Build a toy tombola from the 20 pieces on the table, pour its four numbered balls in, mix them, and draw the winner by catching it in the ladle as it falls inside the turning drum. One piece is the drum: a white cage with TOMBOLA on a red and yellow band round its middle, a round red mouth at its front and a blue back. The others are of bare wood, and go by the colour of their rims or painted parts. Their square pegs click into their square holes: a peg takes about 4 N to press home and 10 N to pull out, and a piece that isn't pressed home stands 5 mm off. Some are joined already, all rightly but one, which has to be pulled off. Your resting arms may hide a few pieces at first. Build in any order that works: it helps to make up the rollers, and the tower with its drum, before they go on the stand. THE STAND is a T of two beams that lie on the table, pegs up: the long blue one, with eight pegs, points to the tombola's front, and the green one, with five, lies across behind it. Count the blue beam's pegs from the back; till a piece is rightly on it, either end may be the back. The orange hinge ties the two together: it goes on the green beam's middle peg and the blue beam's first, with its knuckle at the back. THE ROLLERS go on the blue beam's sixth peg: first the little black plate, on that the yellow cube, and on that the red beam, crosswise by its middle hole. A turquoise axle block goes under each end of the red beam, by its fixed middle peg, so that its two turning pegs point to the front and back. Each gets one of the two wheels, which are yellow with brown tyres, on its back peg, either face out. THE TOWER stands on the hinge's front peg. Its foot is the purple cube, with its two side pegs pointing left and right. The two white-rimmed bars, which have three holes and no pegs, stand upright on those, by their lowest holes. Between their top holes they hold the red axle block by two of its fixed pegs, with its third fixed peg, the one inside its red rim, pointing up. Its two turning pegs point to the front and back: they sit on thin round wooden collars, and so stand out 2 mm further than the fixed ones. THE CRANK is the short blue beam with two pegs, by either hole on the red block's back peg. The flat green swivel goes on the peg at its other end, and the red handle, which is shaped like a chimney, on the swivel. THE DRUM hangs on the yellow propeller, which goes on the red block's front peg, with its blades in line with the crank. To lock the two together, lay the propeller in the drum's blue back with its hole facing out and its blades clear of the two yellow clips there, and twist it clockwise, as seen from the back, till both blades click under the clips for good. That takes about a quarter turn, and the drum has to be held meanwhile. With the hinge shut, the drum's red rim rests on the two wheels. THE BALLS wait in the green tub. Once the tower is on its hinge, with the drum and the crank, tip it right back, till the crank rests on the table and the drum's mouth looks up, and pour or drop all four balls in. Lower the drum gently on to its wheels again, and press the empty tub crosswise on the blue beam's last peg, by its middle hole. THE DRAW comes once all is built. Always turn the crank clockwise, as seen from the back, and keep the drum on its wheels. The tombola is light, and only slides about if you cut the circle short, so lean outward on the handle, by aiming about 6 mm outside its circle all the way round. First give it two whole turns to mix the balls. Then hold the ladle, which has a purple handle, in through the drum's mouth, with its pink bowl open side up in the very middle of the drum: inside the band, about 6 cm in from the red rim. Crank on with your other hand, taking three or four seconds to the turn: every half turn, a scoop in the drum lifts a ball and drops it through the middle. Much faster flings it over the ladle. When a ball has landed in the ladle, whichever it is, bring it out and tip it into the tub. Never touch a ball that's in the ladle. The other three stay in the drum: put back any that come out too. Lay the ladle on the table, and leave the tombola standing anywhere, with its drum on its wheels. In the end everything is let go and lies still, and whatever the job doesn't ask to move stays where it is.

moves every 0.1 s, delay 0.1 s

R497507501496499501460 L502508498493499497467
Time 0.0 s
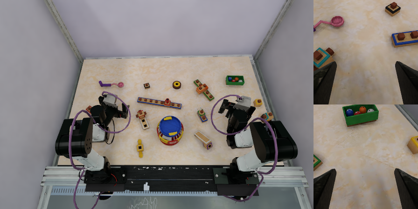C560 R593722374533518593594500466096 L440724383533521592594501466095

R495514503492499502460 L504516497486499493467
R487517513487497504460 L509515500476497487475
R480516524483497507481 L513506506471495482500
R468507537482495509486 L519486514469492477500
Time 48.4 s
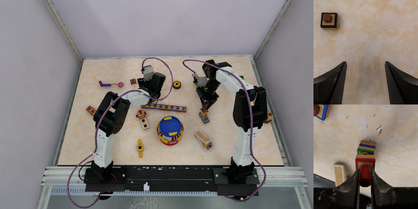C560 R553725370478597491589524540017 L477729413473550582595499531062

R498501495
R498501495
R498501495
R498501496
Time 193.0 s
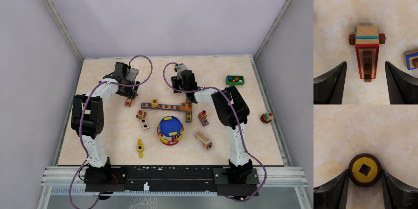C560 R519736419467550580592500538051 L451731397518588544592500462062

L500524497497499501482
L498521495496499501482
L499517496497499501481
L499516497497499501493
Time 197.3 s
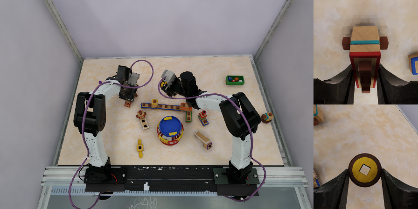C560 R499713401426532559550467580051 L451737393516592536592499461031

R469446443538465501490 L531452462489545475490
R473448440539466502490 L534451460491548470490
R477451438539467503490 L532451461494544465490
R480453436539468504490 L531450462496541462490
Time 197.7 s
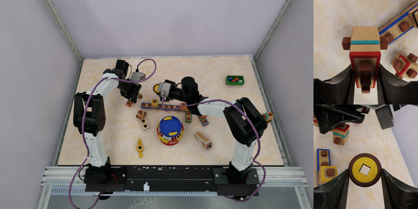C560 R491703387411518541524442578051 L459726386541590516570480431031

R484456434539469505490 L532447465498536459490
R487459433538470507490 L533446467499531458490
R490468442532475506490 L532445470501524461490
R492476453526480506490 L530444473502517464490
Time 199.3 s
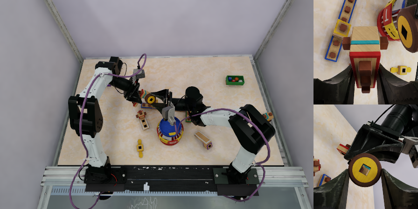C560 R484690364400501507503413549051 L473704373580559492519462410031

R500497498 L504491495498500496490
R500497499 L503497496498500498490
R500497499 L501501498
R500497499
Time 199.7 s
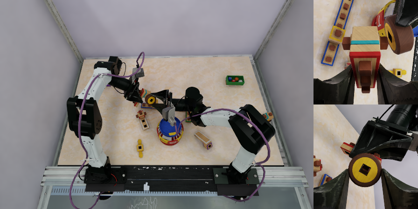C560 R484691364400501507502413549051 L474701372583555491517460410031

R500497500 L499502500
L499502500
L499502501
L499502501
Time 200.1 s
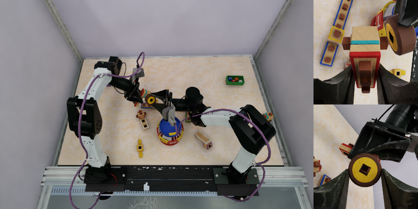C560 R484690363400501507502413549051 L474701371583555491517460410031

L499501501
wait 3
R500500500 L501501500
L502500499500499500490
L503500498
L503499497
L503496498
R501501501 L503494498502500499490
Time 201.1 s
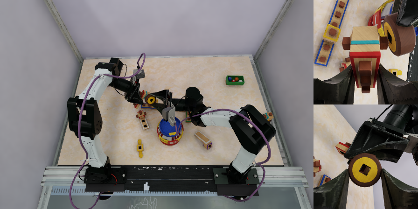C560 R484690363400501507502413549051 L475701369583555489517456412031

R501502502500501500490 L503494499
R501502502 L503495499
R500502500 L505495500
R499502498499500499490 L507495501502501498490
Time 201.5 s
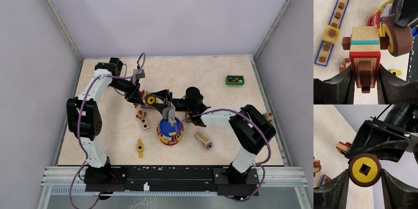C560 R484690363400501506503413549051 L475701369583555490518457411031

R498503496499499499490 L509494501503501498490
R498503495499498499490 L510494502503501498490
R498503496 L509494502503501498490
R498503496 L509494500503502498490
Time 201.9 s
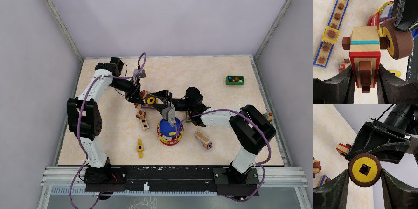C560 R483690363400501506502413549051 L476701369583555490518457412031

R500502500499500500490 L506496502503501499490
R502502503500502500490 L504498504
R502502503 L504497504
R502502503 L504497504
R502502503 L504497504503501499490
R502502503 L504497504503501499490
R501502503 L504497504503501499490
R501502502 L504497504
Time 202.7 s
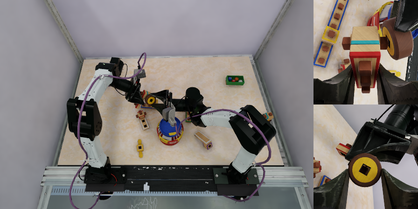C560 R483690363400500506503413548051 L476701369583555490518457412031

R501501503 L503497503
R501501502 L503497503
L502498502
L501498502
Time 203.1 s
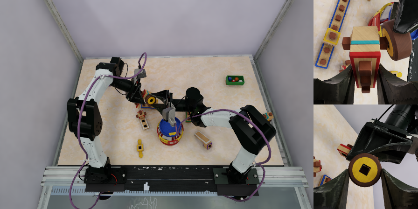C560 R484690363400501507503413549051 L476700370583555490517458411031

hold
hold
hold
hold
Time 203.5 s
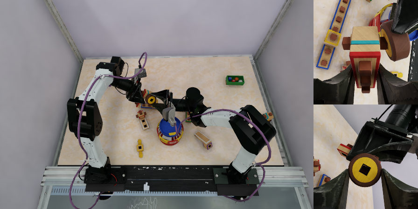C560 R484690364400500508503412548051 L477700370583555491517459411031

hold
R499502498 L501499499498498503490
R498504497499499499490 L503498498497497507490
R499504498 L503496498496492507490
R499505498 L504495499496488507490
R499506498498500498490 L503495494496486507490
R498507498 L502495490496485507490
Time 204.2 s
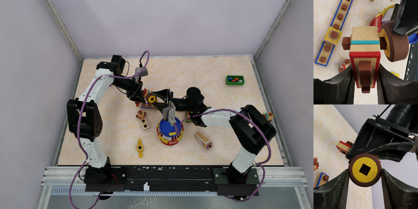C560 R485690365400500509504412548051 L477699370581559494525456414031

R499509499497500498490 L503496486495486506490
R499510500496501497490 L503496484494488504490
R502516506495504496490 L508492475493493501490
R504521511493507495490 L513488466491497498490
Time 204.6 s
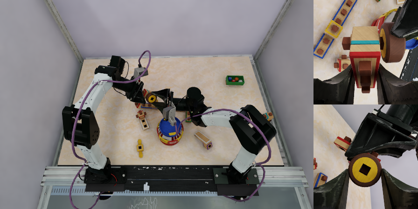C560 R485689365400500509505412547051 L477698369577563503539456419031

R506526514492509493490 L517485461490502494490
R508532518490511492490 L520482457490506491490
R507532517490511492490 L519484459489507490490
R507533517490511492490 L519485460488507490490
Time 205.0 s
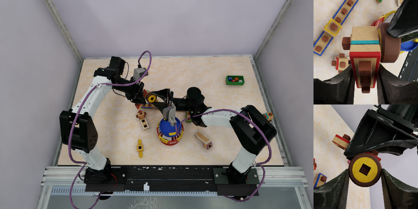C560 R485688365400499509505412546051 L477697367576565507543458420031

R506533517490510492490 L519486460488507490490
R506533517490510492490 L519486460488507490490
R502523508493505494490 L510494474492504495490
R497513498496500497490 L502501488496501499490
R496509495497498498490 L499504493497499501490
R495505492498497499490 L495507498499498503490
R496506493498497499490 L496507497498498503490
R497506494498497498490 L496507496498498503490
R497506494498498498490 L496507496498498503490
R497506494498498498490 L496507496498498503490
R497506494498498498490 L496507496498498503490
R497506494498498498490 L496507496498498503490
R497506494498498499490 L496507497498499503490
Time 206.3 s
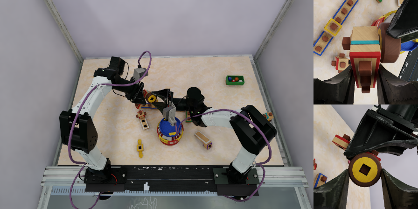C560 R484689364400499509505412547051 L477697367576565507543458420031

R497504495 L496505498
R498502497 L497503499
R499501498 L498502500
R499501498 L498502501
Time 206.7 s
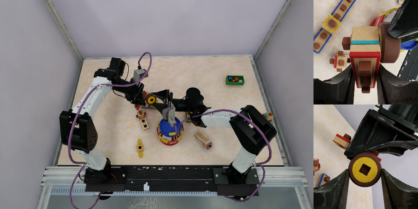C560 R484690364400501508504412548051 L476698366575566506544457421031

L498501501
L498501501
L499501502
L499501502
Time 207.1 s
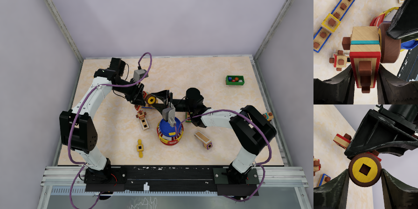C560 R484690363400501508503412548051 L476698366575566506544457421031

L499501502
L499501502
L499501502
L499501502
R500500500500500500514 L499501501
R501500500500500500514 L500501499
R501500500500500500512
R502502502 L501499499
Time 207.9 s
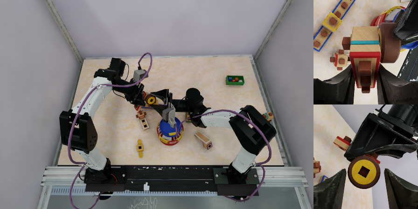C560 R483689362400500506503412548064 L476699366574567506545458421031

R505503503499502498500 L499499502500500500490
R508503503498502498500 L497499503501499501490
R517501499498501498500 L490504508502496504490
R526498495498500498500 L483508512502494507490
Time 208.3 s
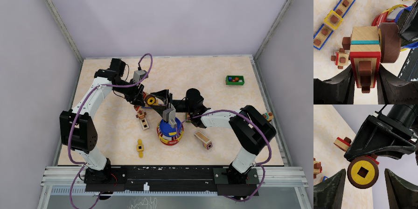C560 R484690362400500505503412548064 L475700366572569507546459422031

R545494493495502498500 L474512518503491509490
R560488492494505498500 L465516522503488512490
R565496508484516498500 L460520525503487512490
R562509524476526498500 L459523525503487513490
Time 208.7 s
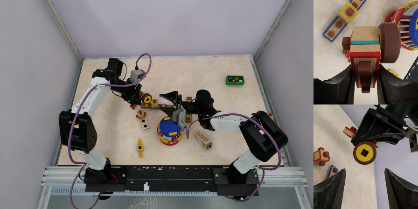C560 R497689360400501509503414551064 L469702370565575514556466424031

R554524536469532498500 L460527523502487512490
R551536542465536498500 L461531522502488512490
R551537542465538500500 L461536520501488511490
R553532541467539501500 L462539519501488511490
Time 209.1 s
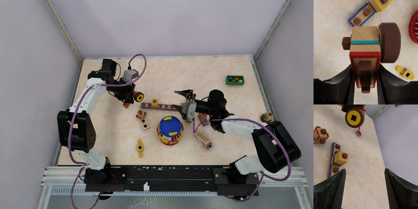C560 R512694367406507532517428567064 L458708376554581524568476431031

R555529538469540503500 L463540517501489510490
R557529535471540504500 L463540516502489510490
R559529532472541505500 L466540514502490509490
R561529529473542505500 L468541512501491508490
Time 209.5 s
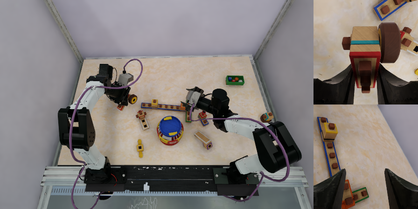C560 R525703378421518559544450575064 L448719378543586529576483438031

R563529525475543506500 L477539509500493506490
R564529522476544506500 L483536507500495503490
R566528519478545507500 L490530504500497501490
R567528516480545507500 L494525503499498500490
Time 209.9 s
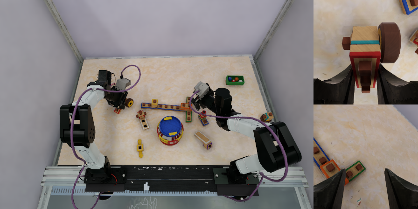C560 R540711384445530578571469563064 L442730379536588530581487442031

R568527512482546507500 L495520503
R569527509483547507500 L496517502
R570526505485548507500 L496515500
R571524502487548507500 L496514500498498500490
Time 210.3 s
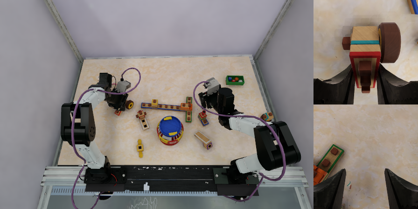C560 R559719387479543588594486530064 L442735378536588530581487443031

R572519499490549506500 L495512500
R572516496492549505500 L496511500498498500490
R571512492495550503500 L496509499
R571508490497550502500 L496508500
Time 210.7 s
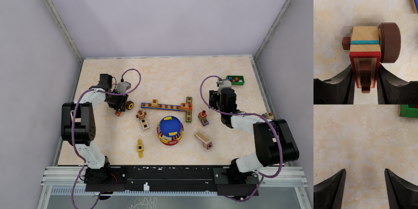C560 R574726385508551586600493495064 L442736378535588530581487443031

R571504486499551500500 L496508500
R572502482501551499500 L496508500
R572498477503551496500 L496507500
R571497473504551494500 L496507500
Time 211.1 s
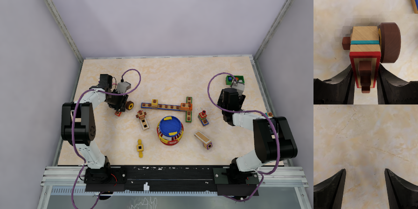C560 R591729382541554574589496454064 L441736378535589530581487443031

R569493469506550492500 L497505499
R568489467508549489500 L498502500
R566485463509548486500
R564482460510548484500
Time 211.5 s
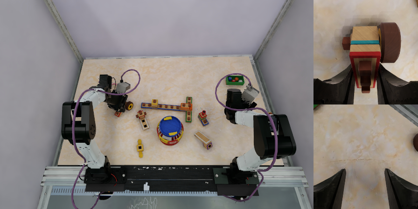C560 R608730374569549553562497422064 L441737378535589530582486444031

R560478460511545482500
R557475460511543480500
R549479467508534482500
R542485475505526485500
